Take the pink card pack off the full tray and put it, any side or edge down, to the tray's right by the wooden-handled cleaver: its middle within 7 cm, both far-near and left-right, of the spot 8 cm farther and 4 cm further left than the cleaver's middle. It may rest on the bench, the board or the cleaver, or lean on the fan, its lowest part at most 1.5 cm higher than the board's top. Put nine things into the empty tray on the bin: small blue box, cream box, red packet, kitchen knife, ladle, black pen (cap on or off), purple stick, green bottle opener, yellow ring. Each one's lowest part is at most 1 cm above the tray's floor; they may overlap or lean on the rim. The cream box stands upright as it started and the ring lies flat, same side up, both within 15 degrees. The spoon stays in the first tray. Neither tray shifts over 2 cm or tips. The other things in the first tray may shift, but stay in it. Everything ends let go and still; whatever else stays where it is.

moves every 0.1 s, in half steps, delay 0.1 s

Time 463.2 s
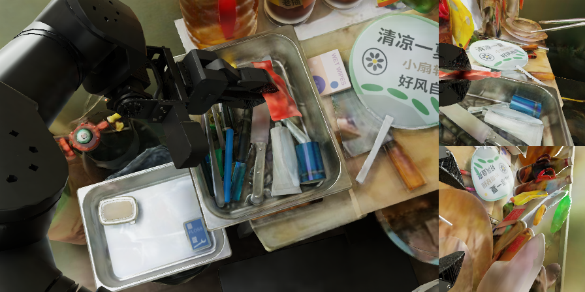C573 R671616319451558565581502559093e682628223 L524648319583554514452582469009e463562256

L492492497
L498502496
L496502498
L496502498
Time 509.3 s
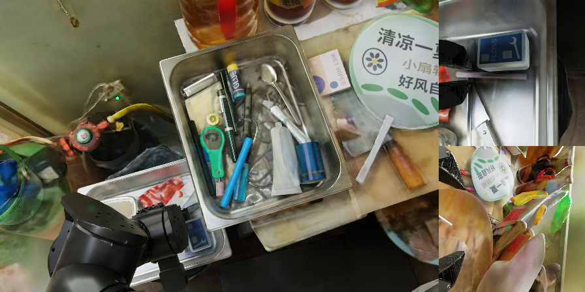C573 R671616319451558565581502559092e682628223 L477754283508597523404514475015e468607246

hold
hold
L494468500
L486436497
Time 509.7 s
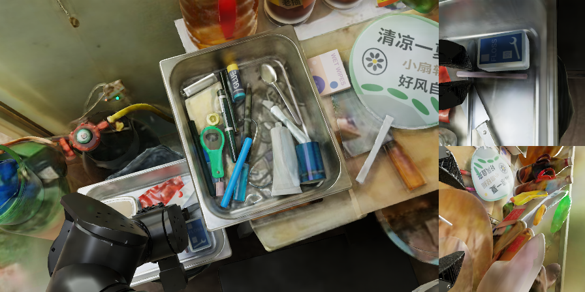C573 R671616319451558565581502559092e682628223 L477752283508597523404514475015e466603245

L472394500498498502500
L468372500
L469360512500498502500
L469360510498498504500
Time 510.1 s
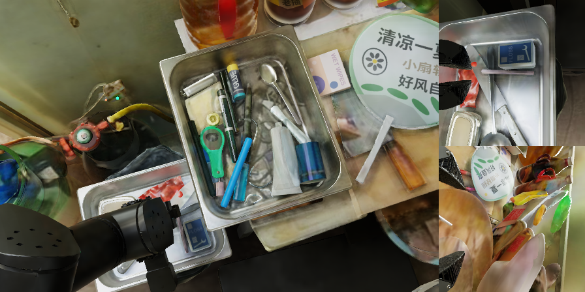C573 R671616319451558565581502559092e682628223 L471729282506598521404511475015e456587236

L473358516498498506500
L474358524500498506500
L478360531495498510500
L478360535491496515500
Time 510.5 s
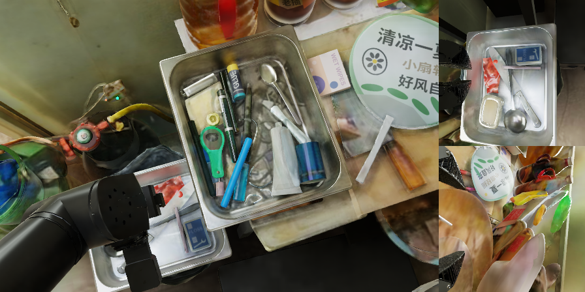C573 R671616319451558565581502559092e682628223 L465702283500599515404504473015e451573224

L481356543493498518500
L481358543493500516500
L489360543491498517500
L493360548491498519500
